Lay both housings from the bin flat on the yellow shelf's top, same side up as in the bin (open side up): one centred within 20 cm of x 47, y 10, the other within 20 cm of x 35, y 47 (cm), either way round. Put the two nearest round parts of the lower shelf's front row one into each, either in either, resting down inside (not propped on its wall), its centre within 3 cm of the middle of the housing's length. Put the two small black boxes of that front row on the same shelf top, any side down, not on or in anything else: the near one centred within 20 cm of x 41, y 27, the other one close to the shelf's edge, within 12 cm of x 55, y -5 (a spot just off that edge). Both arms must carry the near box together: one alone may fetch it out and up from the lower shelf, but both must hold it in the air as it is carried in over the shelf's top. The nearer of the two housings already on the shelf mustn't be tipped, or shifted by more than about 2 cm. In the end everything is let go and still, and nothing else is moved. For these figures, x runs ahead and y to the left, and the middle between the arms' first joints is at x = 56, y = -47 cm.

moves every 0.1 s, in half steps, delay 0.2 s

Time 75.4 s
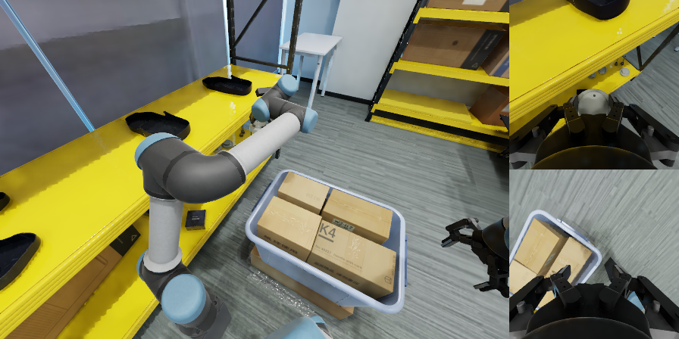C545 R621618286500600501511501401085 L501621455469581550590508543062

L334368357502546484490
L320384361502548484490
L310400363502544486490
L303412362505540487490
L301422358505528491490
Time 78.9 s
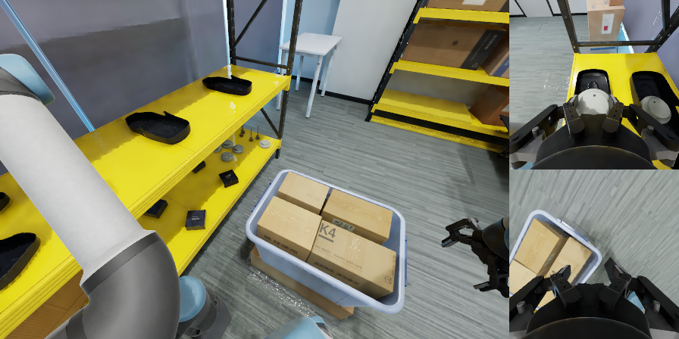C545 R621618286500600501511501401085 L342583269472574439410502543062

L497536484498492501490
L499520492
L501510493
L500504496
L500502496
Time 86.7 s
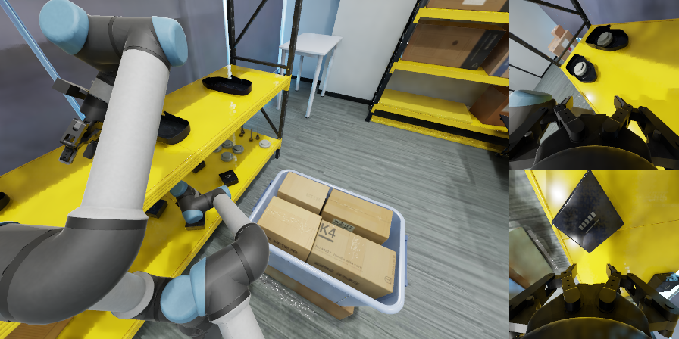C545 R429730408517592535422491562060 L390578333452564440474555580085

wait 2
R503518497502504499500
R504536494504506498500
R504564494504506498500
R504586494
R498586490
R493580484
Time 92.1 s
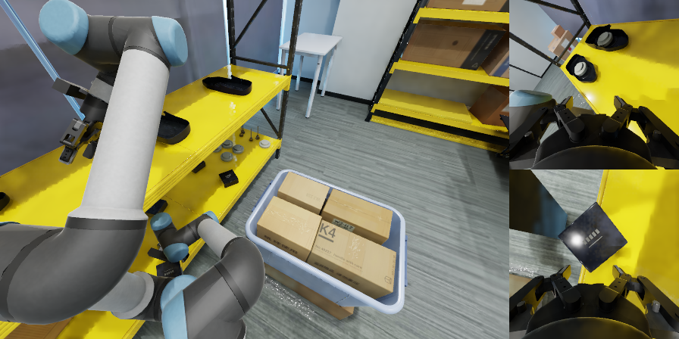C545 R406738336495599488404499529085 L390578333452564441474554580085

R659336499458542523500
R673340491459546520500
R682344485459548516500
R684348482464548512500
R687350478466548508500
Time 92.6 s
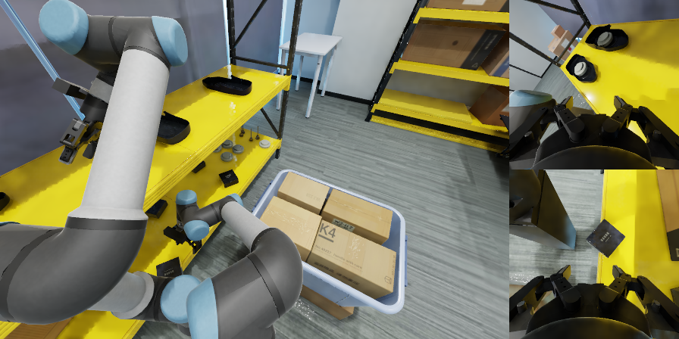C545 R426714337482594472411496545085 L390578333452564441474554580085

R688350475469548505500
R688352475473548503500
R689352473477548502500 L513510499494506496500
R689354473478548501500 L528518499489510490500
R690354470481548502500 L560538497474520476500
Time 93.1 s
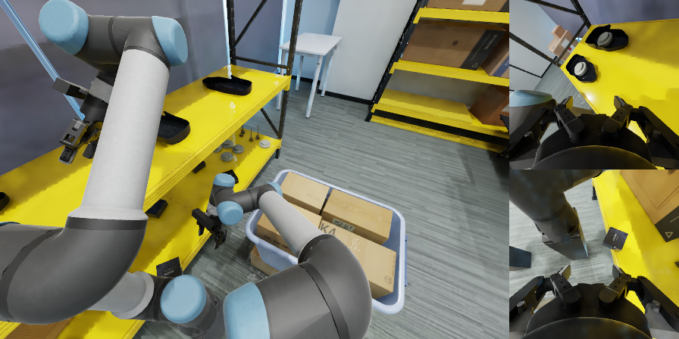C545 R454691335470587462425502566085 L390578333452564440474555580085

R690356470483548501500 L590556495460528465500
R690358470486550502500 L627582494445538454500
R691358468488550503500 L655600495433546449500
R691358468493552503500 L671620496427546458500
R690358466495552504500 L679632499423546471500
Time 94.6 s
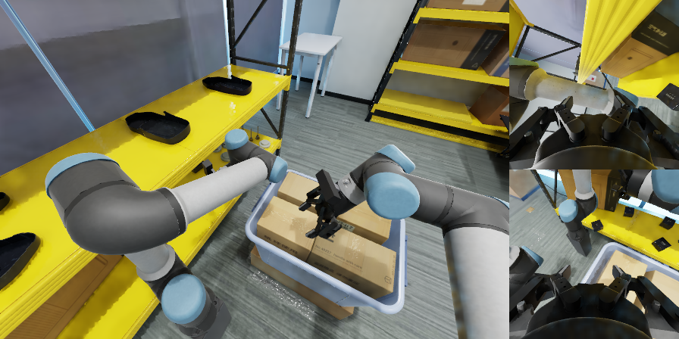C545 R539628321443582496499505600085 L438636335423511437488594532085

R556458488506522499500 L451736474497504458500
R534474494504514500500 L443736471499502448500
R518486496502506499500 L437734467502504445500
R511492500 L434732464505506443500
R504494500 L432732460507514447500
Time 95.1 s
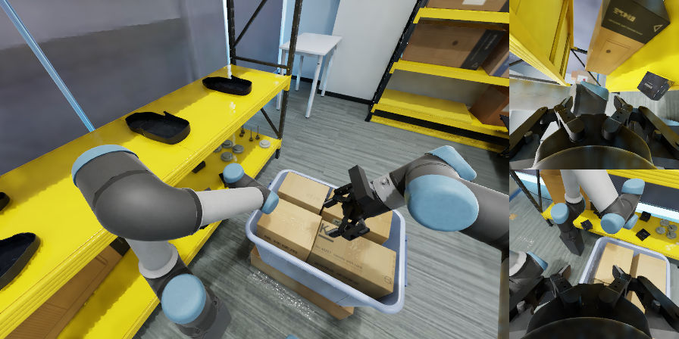C545 R551619318444582508515500599085 L433671332423521440503595530085

R503496501 L432730456510518448500
L436726454509524457500
L440720452506528464500
L448702457501530478500
L456684460497530488500
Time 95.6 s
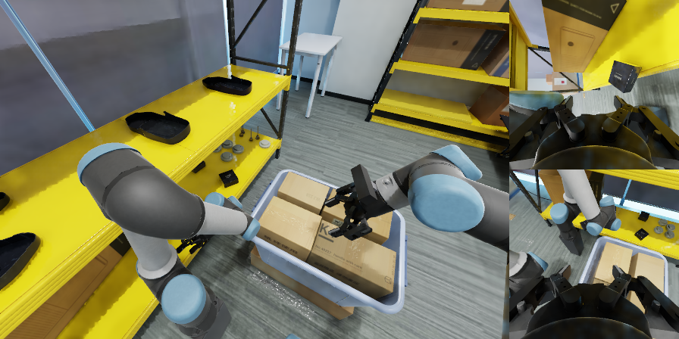C545 R551618318444582509516500599085 L423710326428546448534589532085

L464658468494528496500
L470638472492526501500
L474614476493524503500
L478596479493522503500
L482572484495518504500
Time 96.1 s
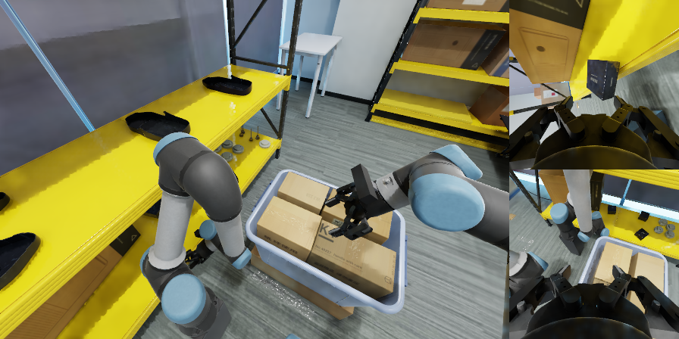C545 R551618318444582509516500599085 L418734321424549457542587526085

L485554487497514503500
L490534491498510501500
L493520494498506501500
L494510496
L497504497
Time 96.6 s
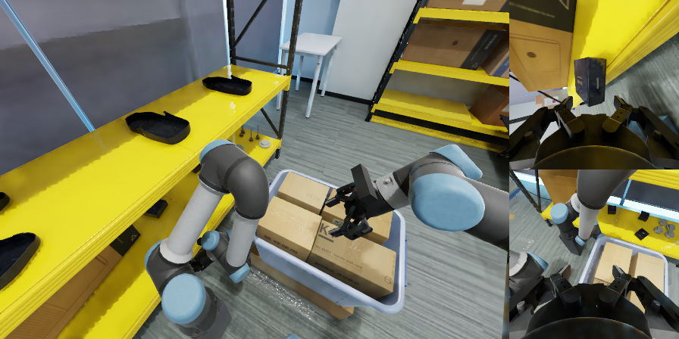C545 R552618318444582509516500599085 L416745319420547463543588520085

L497502497
L497500497
hold
hold
hold
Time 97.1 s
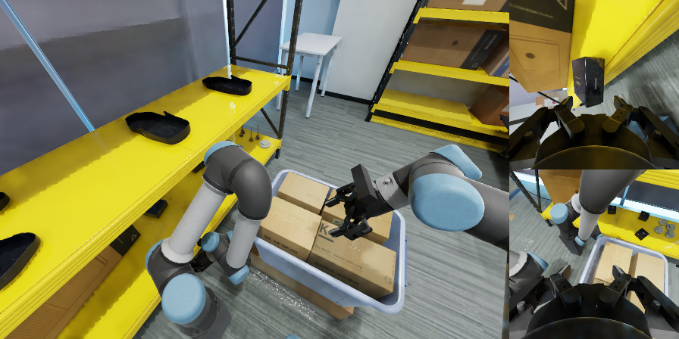C545 R551619318444582509516500599085 L415746319420547463543588519085

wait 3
L488504497
L474510492
L459512486
L447514480
L447512480
L452510480
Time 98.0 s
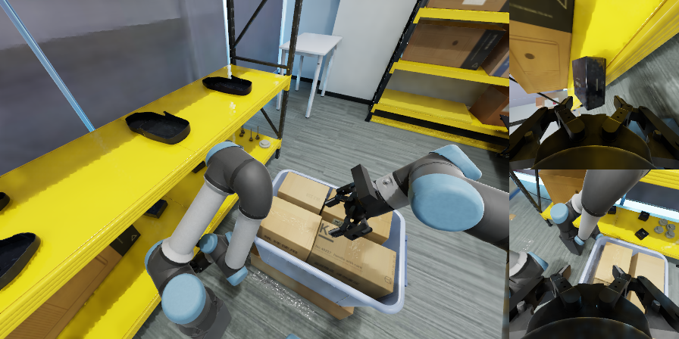C545 R551619318444582509516500599085 L413747318419547464543588519085

L460506483
L465506485
L475504489
L483502492
L491502495
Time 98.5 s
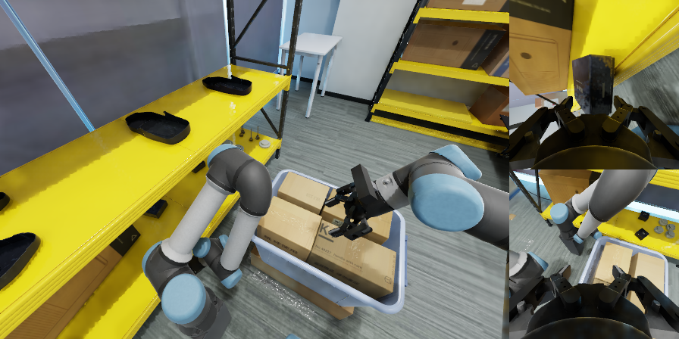C545 R551619318444582509516500599085 L405748315419547464543588519085

L495500498
hold
L499500498500500500460
L499500498500500500460
L499500498500500500460
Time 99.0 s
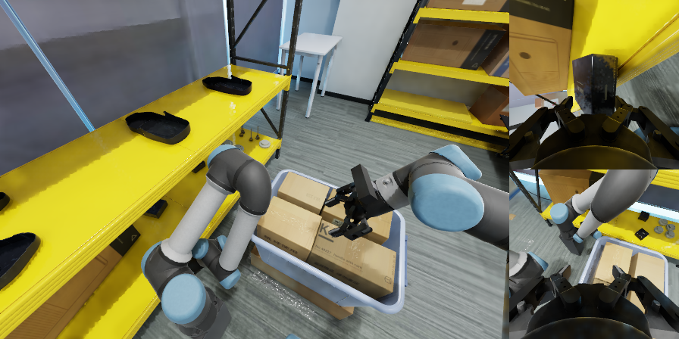C545 R551619318444582509516500599085 L404748315419547464543588519085

L502498499
L505494502500500500460
L506490504500500500460
L500500500500500500460
L500500500500500500460
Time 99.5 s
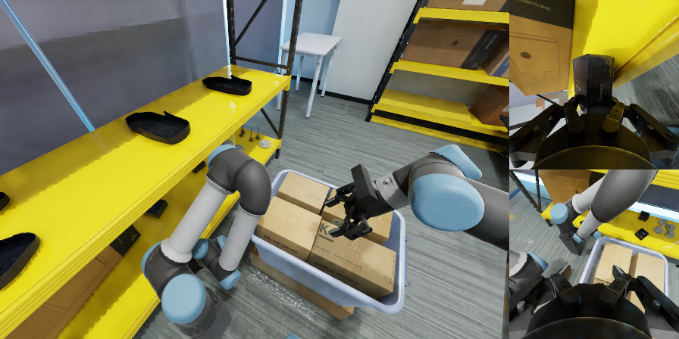C545 R551619318444582509516500599085 L404748314419546463542589518059

L501504502500500500460
L503502501502500499460
L503500503502500499460
L506498504
L507494506
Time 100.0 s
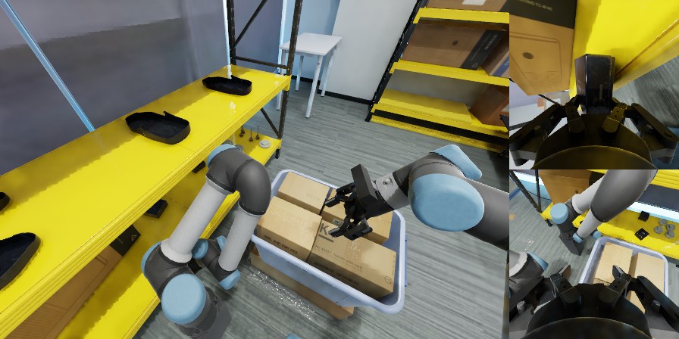C545 R551619318444582509516500599085 L403747314419545463541589518056

L505500507503500497460
L507504506503500497460
L504504505501500497460
L504504505501500497460
L504504505
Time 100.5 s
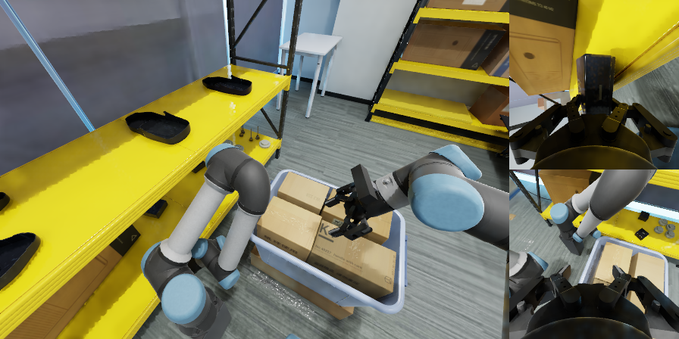C545 R551619318444582509516500599085 L403746314419545463541589518053

L504504505
R502500499500500500492 L510494507
R502500499500500500492 L516486511
R500500500500500500492 L527466516
L536446521
L550424528490498498490
L561408534479498496490
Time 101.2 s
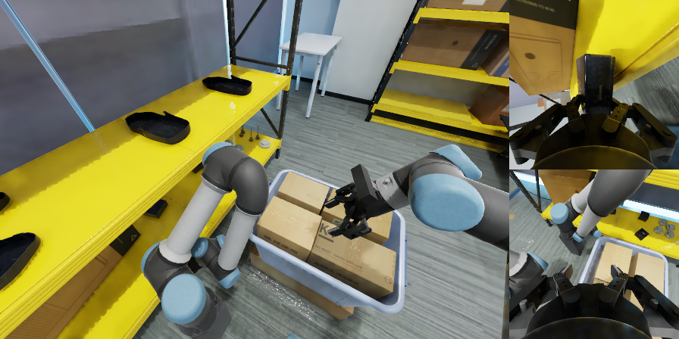C545 R551619318444582509516500599077 L404743315419545463542589518053

L568390535461504482490
L571378536444508468490
L572368534432516451490
L571364532422520438490
L569362528418524429490
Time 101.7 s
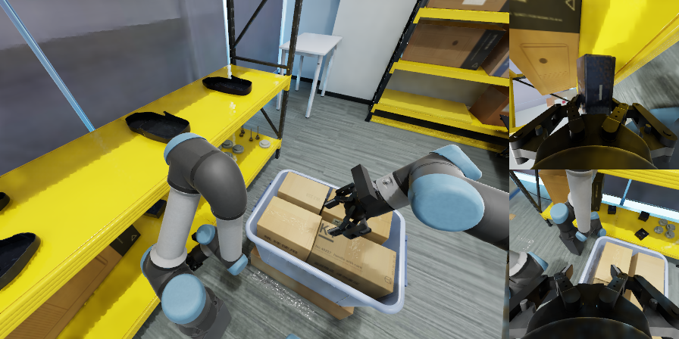C545 R551619318444582509516500599077 L413728319422544456549587501053

L567360527418526423490
L567356527421526417490
L564354526425524411490
L563350524434524405490
L560346522443524401490
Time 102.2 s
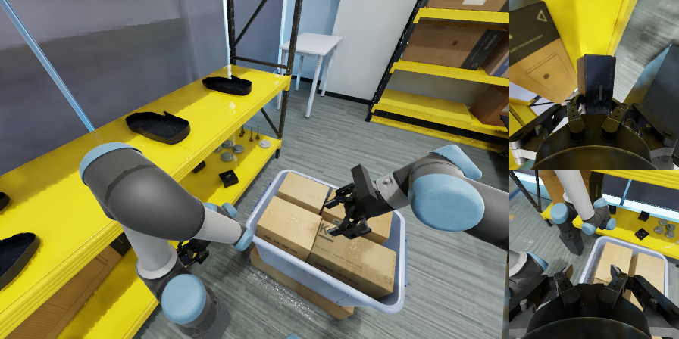C545 R551619318444582509516500599077 L424708323434551444575554461053

R482494504500496504500 L557342516454526396490
R461488506497490508500 L553336511464528394490
R414474514494478516500 L550328504474536393490
R373462519491468524500 L548320499481540393490
R328450526488458532500 L543308488492546392490
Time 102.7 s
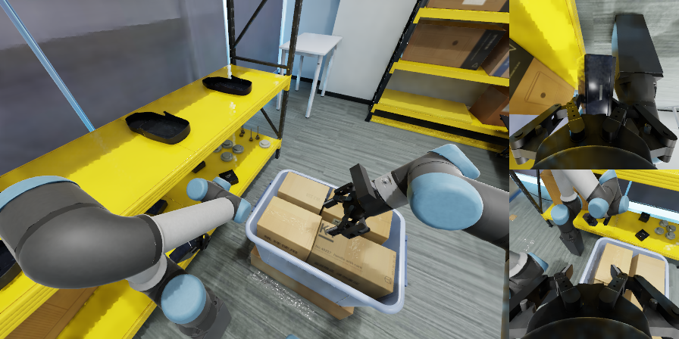C545 R549618318443581508515501599077 L431688326454562436583504444053

R297442531487452539500 L537300479499550393490
R276436532486450541500 L527288473506554395490
R263432533486448543500 L516278467512554398490
R259432533489450544500 L500270465517548411490
R254432533489452544500 L486264464524540421490
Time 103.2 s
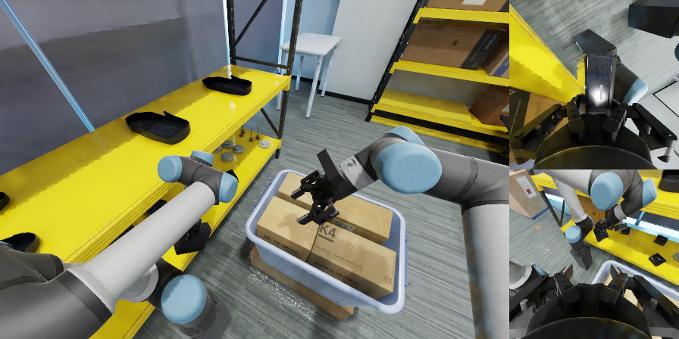C545 R524610322430571490493507599077 L438660324479577440556459428053

R254434533491458543500 L469264465529520443490
R254434533491460543500 L455264467534504459490
R258438531493466543500 L446274472535486476490
R263440529495470542500 L438284475536472486490
R288448526497476537500 L440310478532466494490
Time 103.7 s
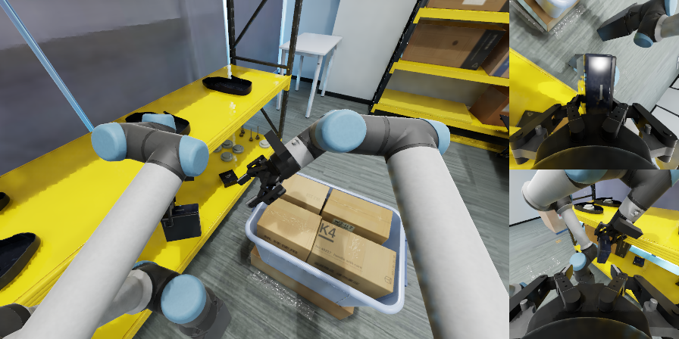C545 R488600327421553468467507594077 L435625320501588452527453416053

R313454522497482532500 L443332479528464499490
R352466517498486525500 L453370484522470501490
R386474514498490521500 L464398488518474501490
R425484509499494513500 L476434491512482501490
R455492507500496509500 L484458494507488501490
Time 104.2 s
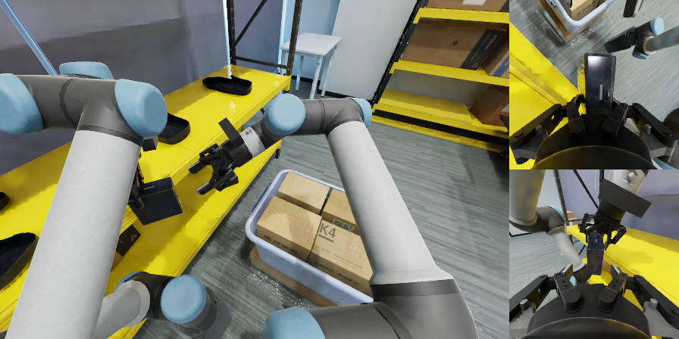C545 R457592331417537458455502589077 L427598318510594467538465414053

R476496504 L492476497504494500490
R488500503 L497486497
R495500502 L497492499
L499494498
hold
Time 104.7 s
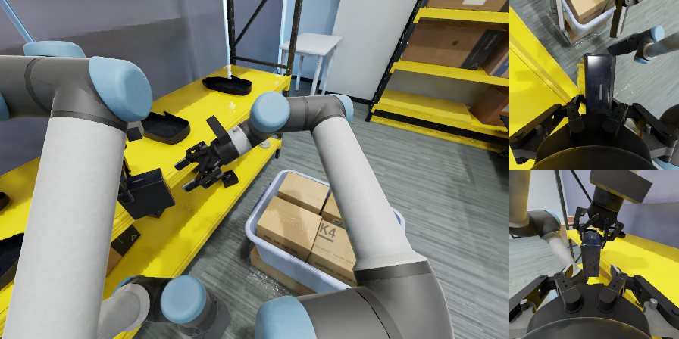C545 R450590331417533456453500588077 L424592317512595471544469416053

hold
hold
hold
hold
hold
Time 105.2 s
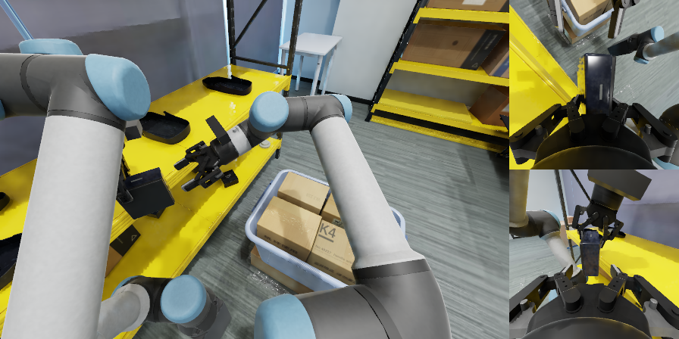C545 R450590332417533456453500588077 L424591317512595472544469416053

R485504487
R470508472
R447516460
R431522452
R431522454
R436520460
R457514471
R472508482
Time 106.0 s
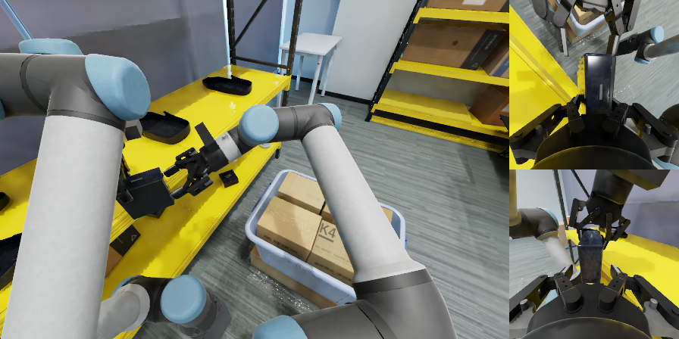C545 R441594326417533456453500588077 L424591317512595472544469416053

R486504489
R492500492
R498498495
R498498496
R500498496
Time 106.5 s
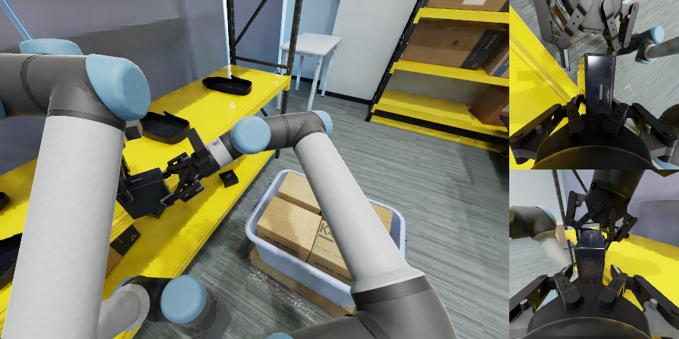C545 R438595324417533456453500588077 L424591317512595472544469416053

hold
hold
hold
hold
hold
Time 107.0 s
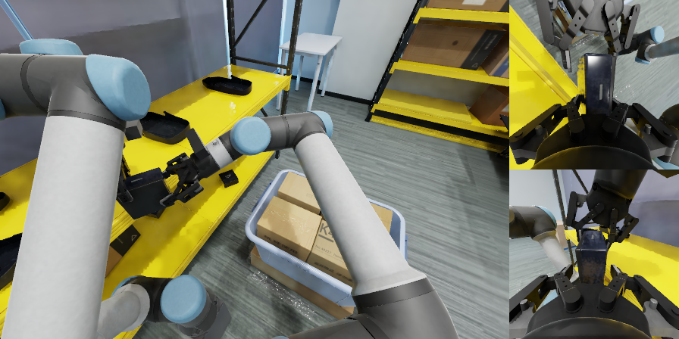C545 R438595324417533456453500588077 L424591317512595472544469415053

hold
R501500502500502500460
R499500503500502500460
R498500501500502500460 L498500501
hold
R498500501500500500460
R498500501500500500460
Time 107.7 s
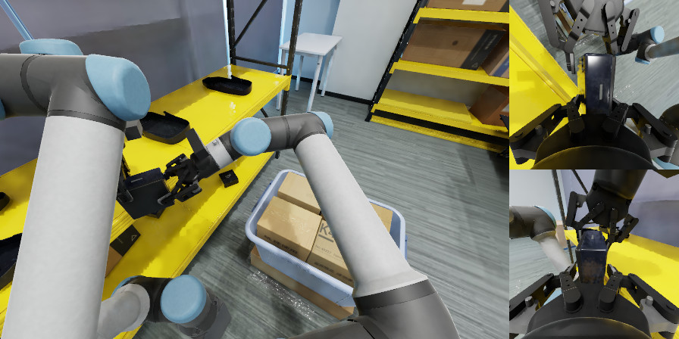C545 R438595324416533456454500589056 L424591317512595472544469415053

R489500500500500500460 L489500500
R481500502501500502460 L479500503
R458500503501500502460 L456500504
R435500507 L435500507
R410500509 L410500509
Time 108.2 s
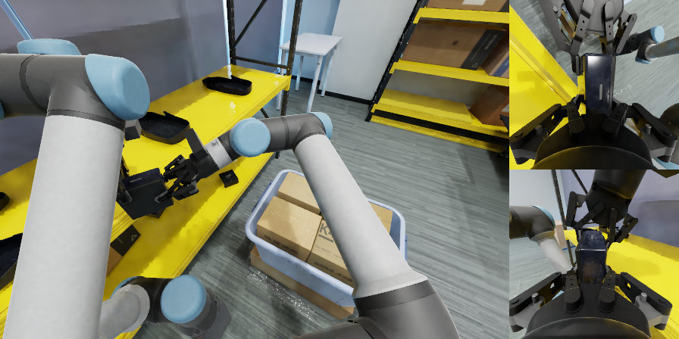C545 R437595324416533456454500589044 L423591317512595472544469415053

R389500512 L389500512
R370500514500498500490 L370500514499498503490
R358502515 L358500515
R347502515 L347502515
R341502516499498503490 L340502514
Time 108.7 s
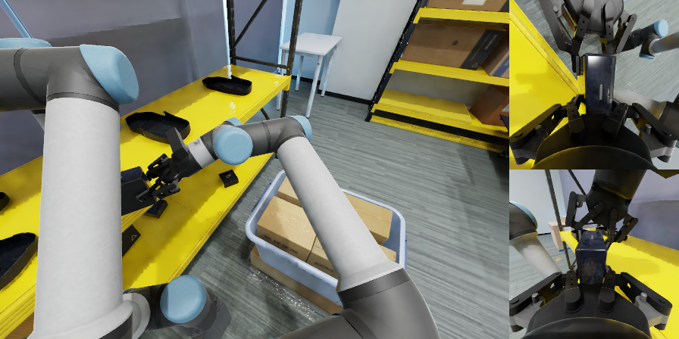C545 R423595325416532457454500589044 L410591318512595472544469415053

R336504516 L336502514
R334504515 L334504515
R334508515 L334506515
R334510515 L334508515498498501490
R338514515 L336512514
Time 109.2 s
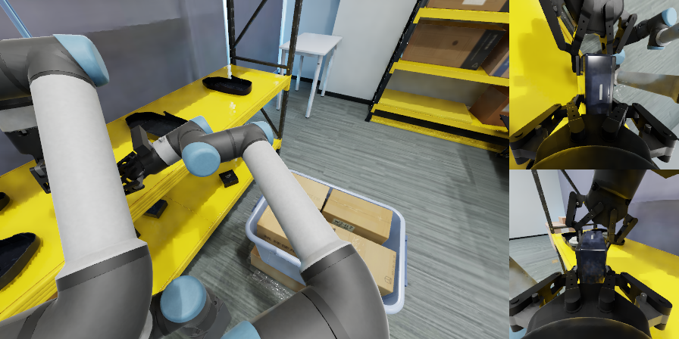C545 R397595328416532456453500588044 L384592321512595472545469416053

R340518514498498501490 L340516514
R357526513 L356522511
R371530511 L371528511
R401536509 L398534508
R424538507 L422536506
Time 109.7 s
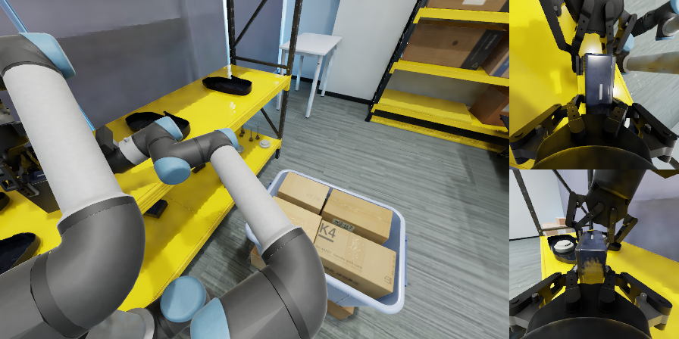C545 R374597330416531455453500588044 L361594323512595471545469416053

R450538505 L448536506
R467536504 L465534505
R479528503 L477526503
R488522503 L486518502
R492514501 L492512501
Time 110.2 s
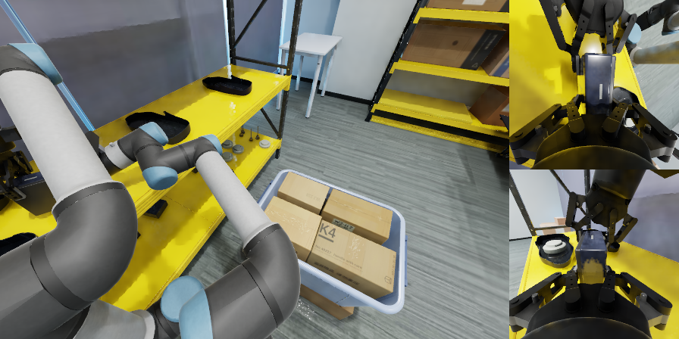C545 R365602331416531455453500588044 L352598323512595471545469416053

R496510502 L494508501
R496508502 L496506502
R498508501 L496506502
R498506501 L496504502
R498506501 L496504502
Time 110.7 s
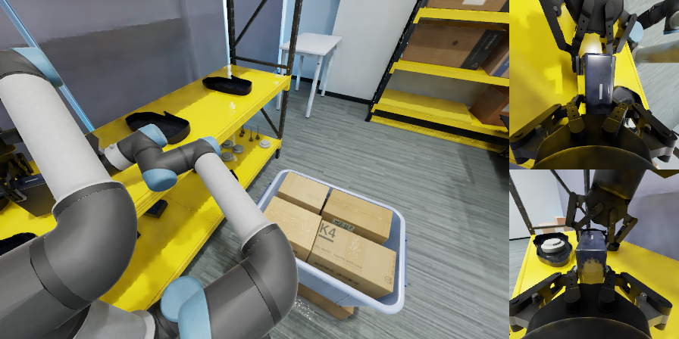C545 R364603331416531455453500588044 L351600324512595471545469416053

R498506501 L496502502
R498504501 L496502502
R498504501
R498504501
R498504501
R498504501
R498504501
R498504501
R498504501
R498504501
R500504500500498500532 L498502501499500503524
R500504500500498500532 L498500501499500503524
R501504502501498502532 L498500501499500503524
R501502502501500502532 L496498502501500502524
R516496511501500502528 L499482503501500502523
R533490520500500500512 L501466502500500500509
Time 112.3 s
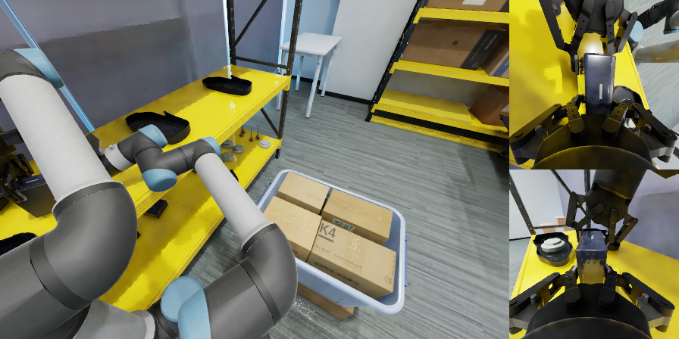C545 R364604331416531454452500588056 L351600324511595471545469417060

R574476539501500497500 L503432503
R609464554504502494500 L503402503
R658462555506504484500 L539382524497518499500
R695466549508506473500 L576374547495536498500
R724478532505508467500 L626404573489560494500
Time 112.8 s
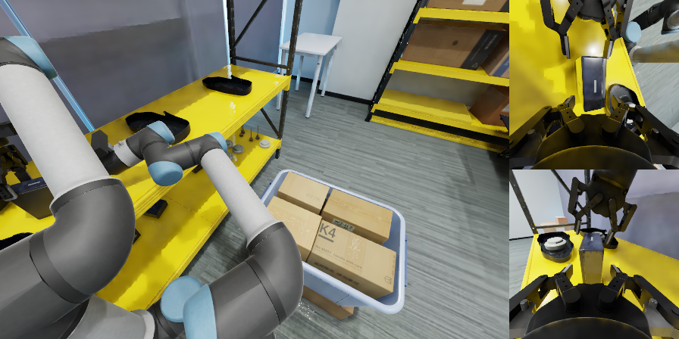C545 R371602335417532455452500588076 L351593324511595471545469416076

R741488516503510462500 L663438592483580492500
R749500499498510461500 L688480603480594489500
R752508486495512463500 L705510606480602489500
R753514478494514466500 L711534605478604490500
R752518471492516468500 L712548603476606491500
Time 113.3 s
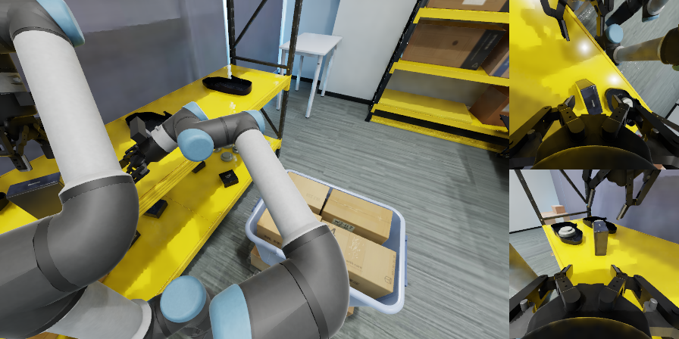C545 R404599340421546459457506590076 L369581335503593463517463409076

R750522468493518470500 L713560600475606493500
R749526464494518472500 L712568598473606494500
R748528462497520473500 L710576597470604500500
R747530460498520475500 L708580598466602506500
R748532458500522476500 L704586600460598518500
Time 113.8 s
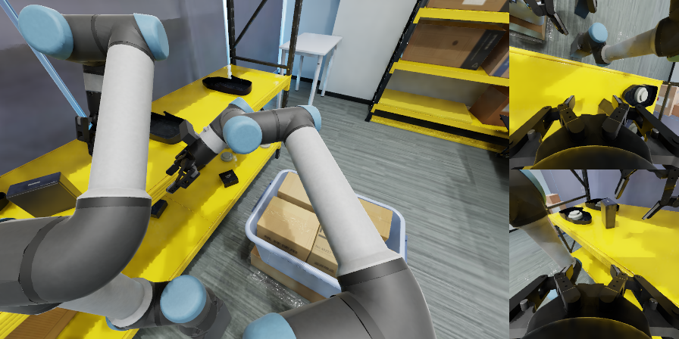C545 R441602337426557464466515593076 L400589352484588455466452419076

R747532456501524478500 L700590601458592528500
R747534454504526479500 L692598607456580544500
R744534453506526480500 L685606611456570554500
R743536451511528480500 L673616618464552566500
R743536451513530479500 L662626623472540574500
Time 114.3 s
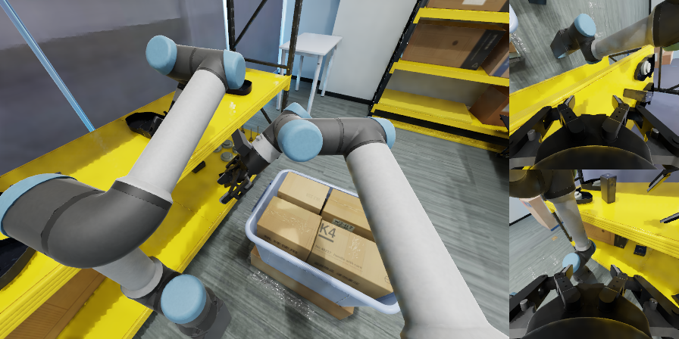C545 R479607332430566473480518596076 L430602368453575453440434455076

R742538449515530480500 L646638632483526575500
R742540449517532479500 L633648638493516573500
R736540450517532479500 L616658643499510566500
R728538451519532478500 L602666647502506558500
R703534456518530481500 L586674650501506548500
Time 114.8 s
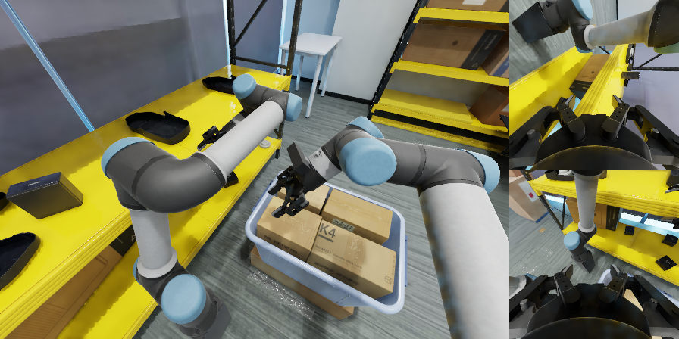C545 R515612325434574488497513599076 L453621388422545457462411476076

R679530460516528482500 L574678653498508540500
R640524466513522485500 L561682657493510529500
R609518474512518488500 L552686656489512520500
R571512482508512492500 L539688658485514511500
R543508488505506496500 L533690658483516505500
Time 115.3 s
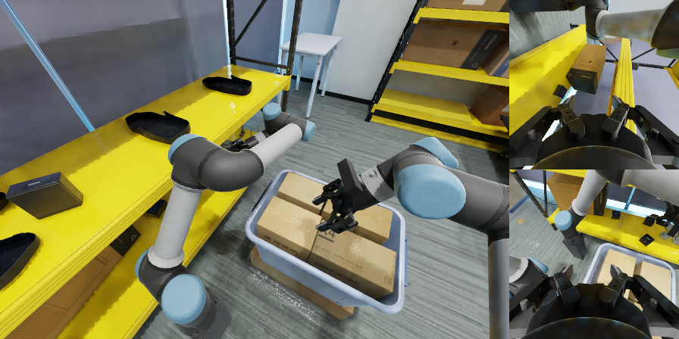C545 R545617319441581505513503599076 L466647411412525460483404477076

R523504492 L524692658481516497500
R511502495 L518694658481518491500
R505502498 L508696656485516480500
R503502497 L499698656486514473500
L486698655492508458500
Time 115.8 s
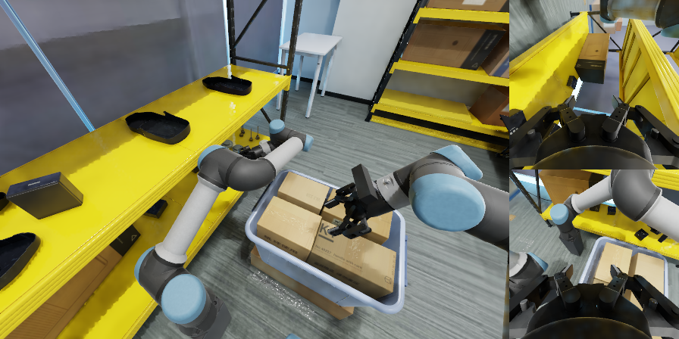C545 R552618318443582509516500599076 L472678437408521467482402488076

L475696656496504447500
L458694657502496431500
L447690657507492418500
L436676651512486405500
L428660648519480395500
